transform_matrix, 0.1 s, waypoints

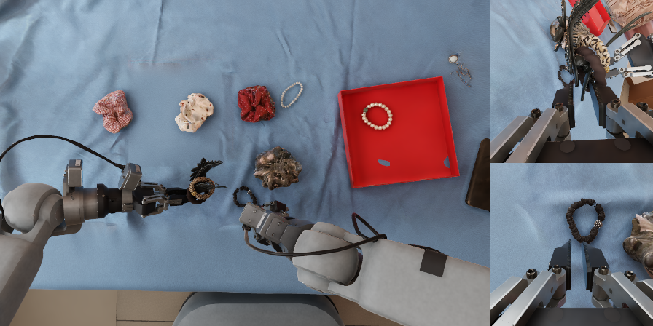R 391 8 54, 16 33 -93, 90 -44 0, 14. L 427 149 104, 5 -90 -44, -47 -41 78, 16. Camera 459 -1 855, 5 4 -100, 1 -100 -4
right matrix: 0.407 0.899 0.163 0.391 0.835 -0.438 0.334 0.008 0.371 0.000 -0.929 0.054; gripper: 0.014
left matrix: 0.883 -0.467 0.047 0.427 -0.169 -0.410 -0.896 0.149 0.437 0.784 -0.441 0.104; gripper: 0.016

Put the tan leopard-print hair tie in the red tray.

right matrix: 0.336 0.919 0.207 0.401 0.782 -0.394 0.483 0.028 0.525 0.000 -0.851 0.154; gripper: 0.018
left matrix: 0.883 -0.468 0.047 0.427 -0.170 -0.409 -0.896 0.149 0.438 0.783 -0.441 0.104; gripper: 0.000
